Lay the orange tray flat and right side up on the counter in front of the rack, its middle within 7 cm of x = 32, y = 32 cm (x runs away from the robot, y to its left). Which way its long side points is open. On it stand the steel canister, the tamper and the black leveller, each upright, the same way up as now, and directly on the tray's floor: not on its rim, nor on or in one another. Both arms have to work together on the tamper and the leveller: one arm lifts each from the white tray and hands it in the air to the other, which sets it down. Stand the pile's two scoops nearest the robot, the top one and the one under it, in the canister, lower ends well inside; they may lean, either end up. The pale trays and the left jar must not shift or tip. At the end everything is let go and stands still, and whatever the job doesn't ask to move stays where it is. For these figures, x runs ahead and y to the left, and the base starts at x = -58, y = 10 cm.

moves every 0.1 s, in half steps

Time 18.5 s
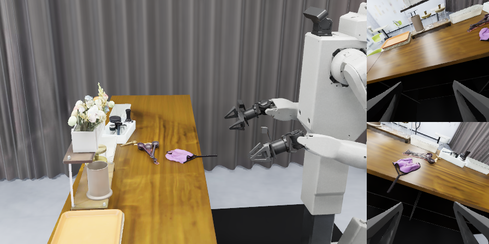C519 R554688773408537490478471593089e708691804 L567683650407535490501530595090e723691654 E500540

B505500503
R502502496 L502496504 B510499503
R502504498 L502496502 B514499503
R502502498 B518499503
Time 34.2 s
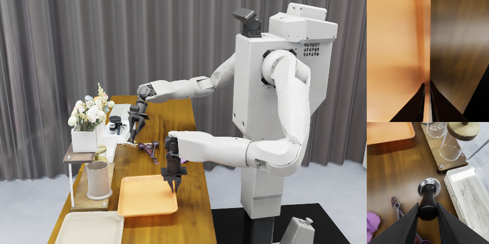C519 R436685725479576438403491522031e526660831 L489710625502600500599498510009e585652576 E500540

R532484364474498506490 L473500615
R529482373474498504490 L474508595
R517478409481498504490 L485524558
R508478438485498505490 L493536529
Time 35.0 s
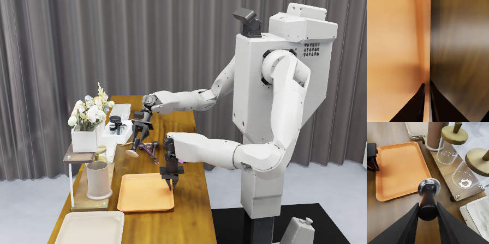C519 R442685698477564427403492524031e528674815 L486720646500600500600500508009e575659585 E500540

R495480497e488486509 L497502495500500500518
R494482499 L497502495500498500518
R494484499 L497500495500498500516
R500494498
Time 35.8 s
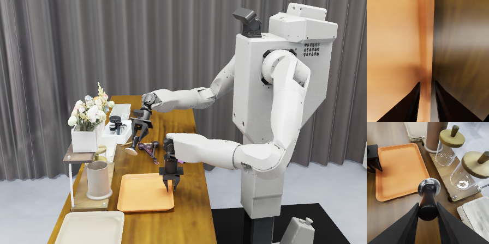C519 R441683699476563426403491524031e527672816 L485720645499600500600501509026e575659585 E500540

hold
L500488500
L500476500
L493456503500502510500
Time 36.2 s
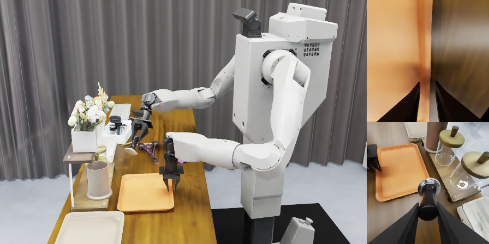C519 R441683699476563426403491524031e527672816 L485718646500600500600500509026e575658584 E500540

L486440507501504521500
L477440509502506537500
Re494490509 L473448512503508550500
Re493488511 L479462520504510554500
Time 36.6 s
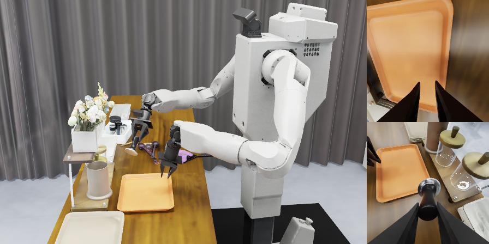C519 R441683698476563426403491524031e527672816 L478705648474597503596526506026e579656582 E500540

L486474525504512554500
R495496505 L483474529505510557500
L482472533507508557500e573540515
L483476545515500551506e568558536
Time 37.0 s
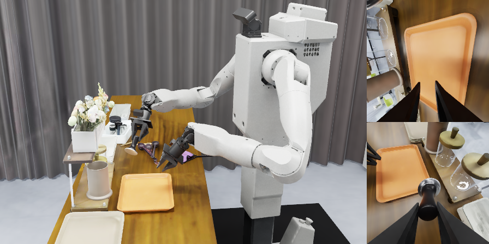C519 R441683698476563426403491524031e526671817 L472698653438578508579562502026e591660581 E500540

L481480565525496551506e563574556
Re493488511 L479482592537490552512e561596584
Re493486513 L479482608546484552509e561610610
L478484614552482551513e559618637
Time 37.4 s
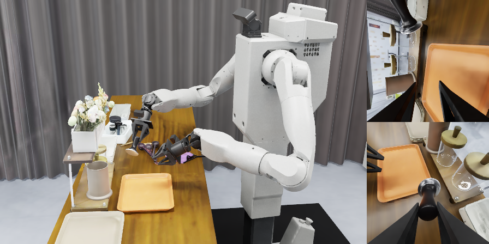C519 R442683698477563426403492523031e525669818 L466692665415550515552583520041e601675594 E500540

R495496503 L475482617556480552509e556618659
L475486607554480549513e549606663
L481490584542484539509e537580634
R502502499 L481488582541484536505e530570636
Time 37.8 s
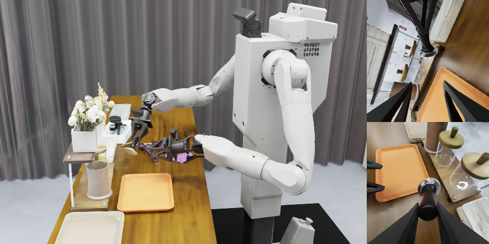C519 R441683698476563426403491524031e525669819 L462688679404523516527586543055e606689614 E500540

L487492565533488526500e520550609
Re493486511 L476492560530490523505e505542604
Re491484512 L465490554527490525505
L465496537517494516500
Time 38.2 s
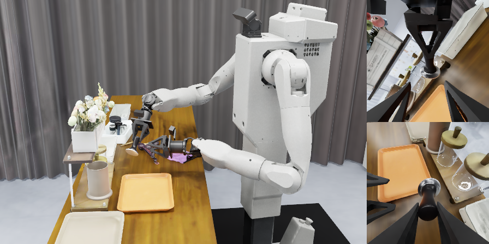C519 R442683698477563426403492523031e524667820 L458687690401504511510579560059e608697632 E500540

R495496505 L470496524509496506500
L484498507
R502506499 L492494498
R503504497 L499496498
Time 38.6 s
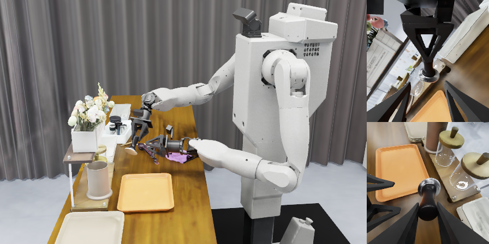C519 R441683698476563426403491524031e524667820 L455687692401502510508578562059e605698637 E500540

hold
hold
hold
hold
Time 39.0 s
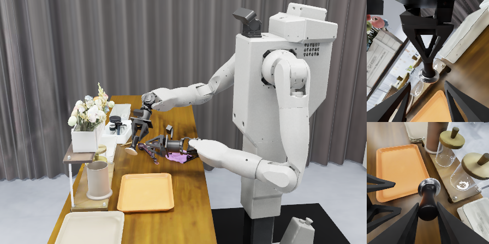C519 R441683698476563426403491524031e524667820 L455687692401502510508578562059e604698637 E500540

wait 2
L487502503
L476502507
L451500509
L433498513
L427496514
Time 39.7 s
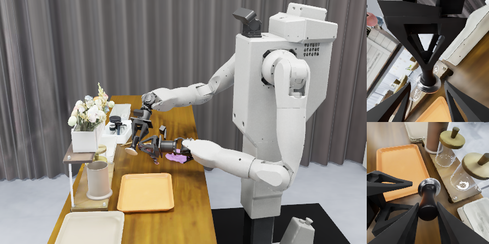C519 R442683698476563426403491524031e524667820 L447688692400502509507578562059e599698640 E500540

L431492513
L453494510
L472498508
L488498506502502500460
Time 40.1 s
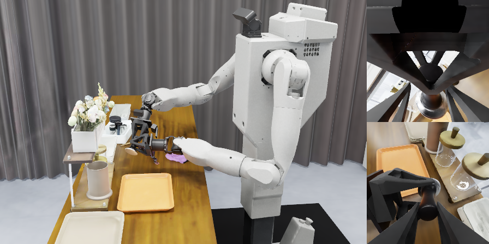C519 R442683698476563426403491524031e524667820 L437686694400501509506578562053e589698643 E500540

L497502503502502500460
L500504502500502500465
R500504502 L499500498500500502480
R500504502 L500500498500500502480
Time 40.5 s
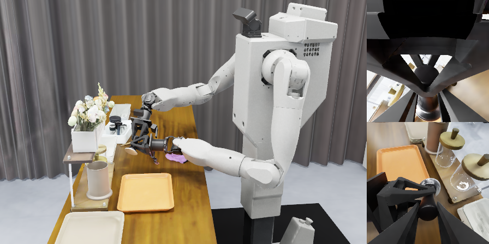C519 R442683698476562426403491524031e524667820 L437687695401501511508577563032e589698643 E500540

L500500498500500502480
hold
hold
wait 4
R500500502500500500516
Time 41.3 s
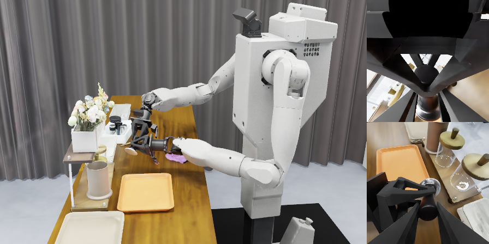C519 R441683698476562426403491524032e524667820 L436687695401501511508577563032e589698643 E500540

R500500502500500500516
R502502500500500500514
R504506499 L501494502
R504506499 L498486501
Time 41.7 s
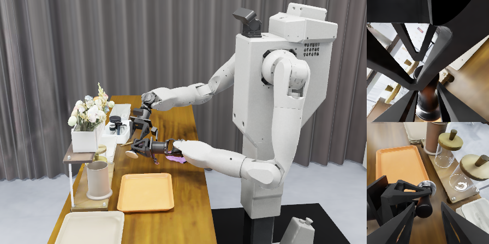C519 R441682698475562426403491524046e524667820 L437690694401503510509577563032e590698643 E500540

R502502499 L498486501
L498490501
L500496502
hold
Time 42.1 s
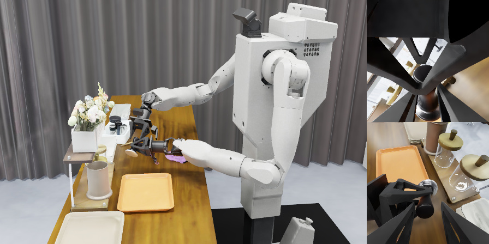C519 R441682698476562426403491524046e524667820 L437689694401502510508577563032e590698643 E500540

R502496509
R504488517
R503476540 L500504492507500497490
R499466559502498500500 L502508484512500494490
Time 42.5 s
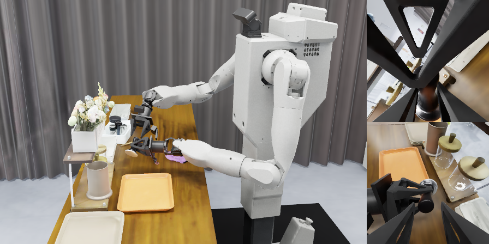C519 R442678701476562425403491523046e524664824 L437689693401503511509576565032e590698643 E500540

R488472588510492502500e497438567 L506518466527500488490
R476480605516488504500 L512526458539502482490
R455486625523482505508 L517536444548502478490
R438490637527480508508 L518542440552504477490
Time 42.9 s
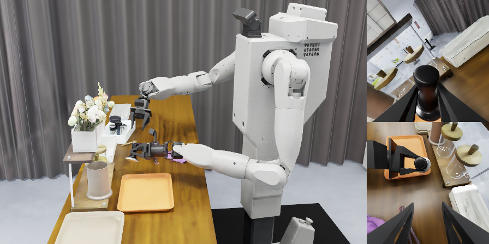C519 R439677720485569430401488510051e523652836 L438693683402511514517554582032e595699644 E500540

R431496640528478511509 L518542439554504478490
R436500637527476508506 L518540440554504478490
R438502636527476508508 L516540446552504479490
R436498635527478508506 L515542452550504481490
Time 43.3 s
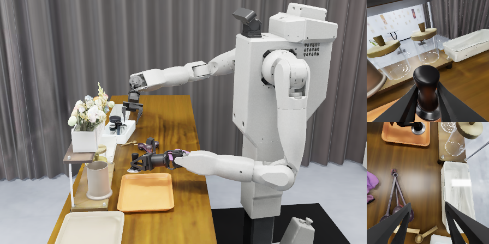C519 R429679746493581442402484488060e520639842 L440699669404519520524518596032e600700646 E500540

R438498634527476508508 L512552466537504484490
R439498632527476506505e482478498 L511560478527504488490
R439498632525476506508e481484494 L507560496516504493490
R442502628525476506506 L504556507509502496490
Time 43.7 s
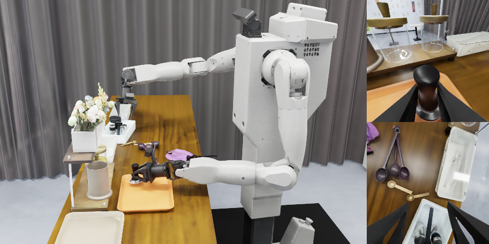C519 R418680773499591458407484467069e517634842 L441709663405521524525502597032e602700647 E500540

R444504629525476508508 L504544511
R445502625525476508505 L504530511
R445500625525476506508 L504524509
R443502624528474504506 L506526508
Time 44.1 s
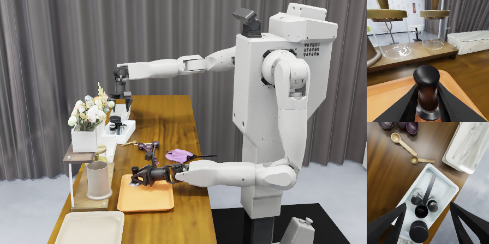C519 R408682799502597475415488448078e512630840 L441711663405520524524501597032e602700648 E500540

R443502622525474506508 L506522508501502496529
R444500620525474506505 L506518510501504496529
R449506613523478505508 L506518508503504497525
R453510606521480505505 L506520508503502495506
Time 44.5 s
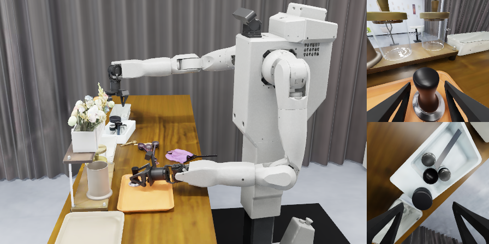C519 R398684824501600493427496432087e506628835 L441711663405518524525501597060e602700648 E500540

R464522574516484504500 L519512504501502494500
R475532548510490502500 L531500499
R486530515504494501500e487492487 L553480492
R494526501e491492494 L569470485
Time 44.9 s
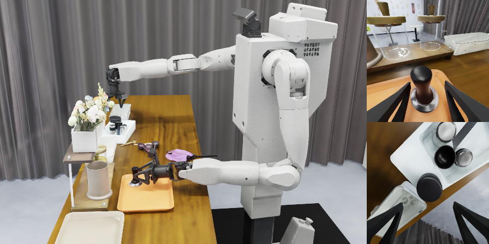C519 R395691833501600500431501427088e503627831 L446707664405519525525501597060e606700647 E500540

R494504499 L562476481
R492488498 L550488489
R496492501 L527498498
L513508499
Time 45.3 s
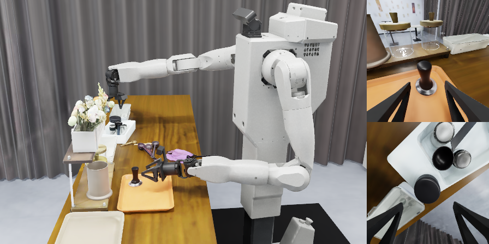C519 R394691832501600500432500427088e502627830 L454704662405520524525501597060e614699645 E500540

L504508501
L504508501
L502506499
hold
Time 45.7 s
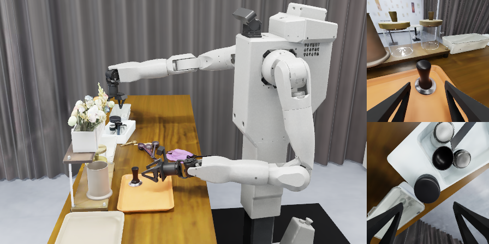C519 R394691832500600500432500427088e502627830 L454704662405520525526500597060e615699645 E500540

hold
hold
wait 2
R500510500
R500520502
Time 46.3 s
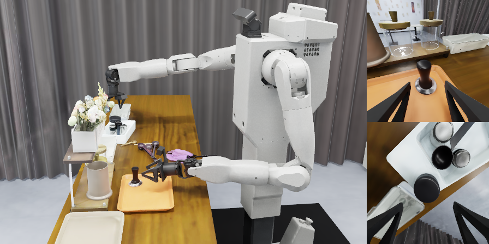C519 R394691832500600499432500427088e502627830 L454704662405521525526500597060e615699645 E500540

R501538504
R501552502
R503558497
R507558497
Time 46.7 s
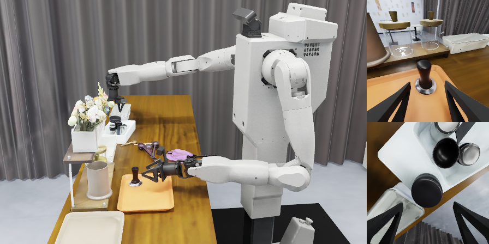C519 R393698833499600499431498427088e501629828 L454704662405521525526500597060e615699645 E500540

R505544497
R502534499
R502524499
R504518499
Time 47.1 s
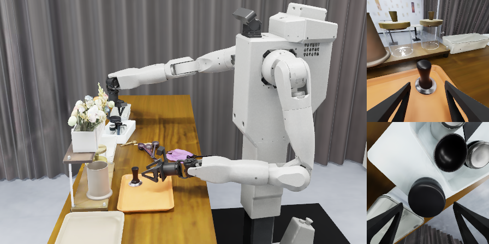C519 R393703833499600499431499427088e500631825 L454704662405521525526500597060e615699645 E500540

R504514499502500499463
R504510501502500499463
R504508499500500498476
R503508497500500500488
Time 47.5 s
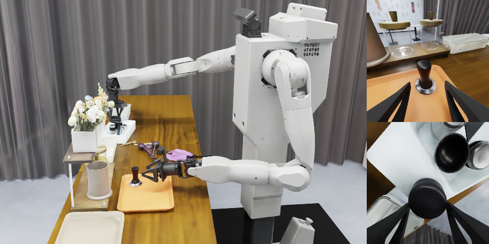C519 R393703833499600500431499427064e500631825 L454704662405521525526500597060e615699645 E500540

R502506499500500500488
R504508501500500498488
R504508501
R502506499e499494504
R502506499e501494504
R502504499
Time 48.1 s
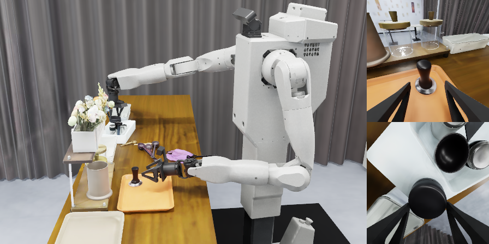C519 R393703833499600499431499427064e500630825 L454704662405521525526500597060e615699645 E500540

R502506499
R502506499
R502506499
R502504499
R502504499
R502506499
R502504499
R502504499
R502504499
R502504499
R502504499
R502494499 L502496509495500503500
R502484499 L504492517488500506500
R502458499 L506482534475500513507
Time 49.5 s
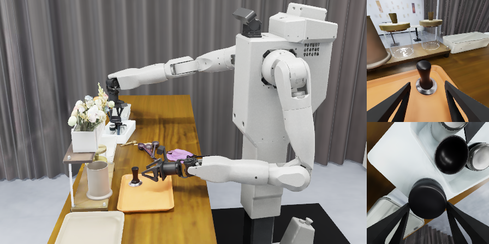C519 R394703832501600500431500427064e500629826 L454703663405520523525506597061e615699645 E500540

R500432500 L512472556465500519507
R501422476493506503490 L515466569458500523511
R504414464488512506490 L517462576453500524508
R514430429483518504490 L517458578451502526511
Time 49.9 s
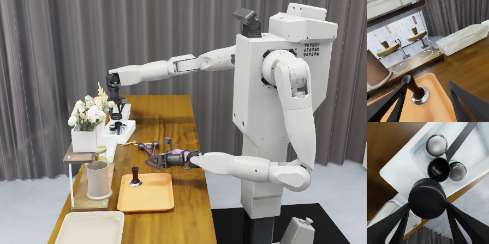C519 R397694824502600495428498431064e503628831 L458698677402512518521539590074e616699643 E500540

R529456402479522501490 L515456575449502525508
R540476382476524499490 L509456570451500526511
R544486381476524497490 L505454567453498526508
R543484376474524496490 L495464556463500520508
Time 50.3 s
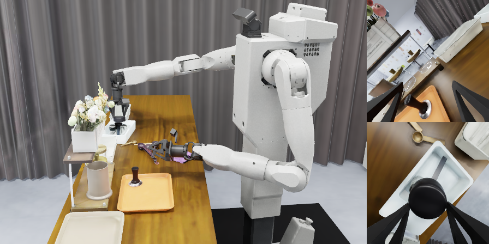C519 R406693801504598480417492445064e509629837 L460690691401501516512570571087e614699641 E500540

R541478376474524498490 L485472546472500516500
R536472373473524500490 L478480524483500510500
R537472383475526500490 L477488511490500506500
R538476379473526500490 L486496507
